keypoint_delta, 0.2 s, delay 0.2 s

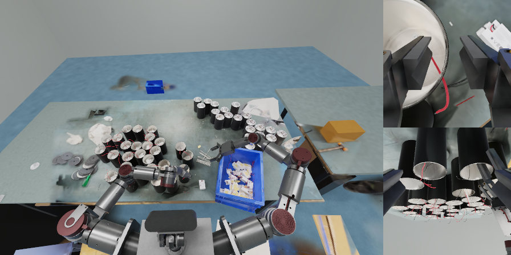R 123 1001 605, -68 72 10, -17 -2 -99, 81. L -44 1141 528, 26 90 34, 79 0 -61, 28. Camera 1282, -1 75 66, 100 2 0

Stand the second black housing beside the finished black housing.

R499500499500501503499501494 L498468500503500496496500501
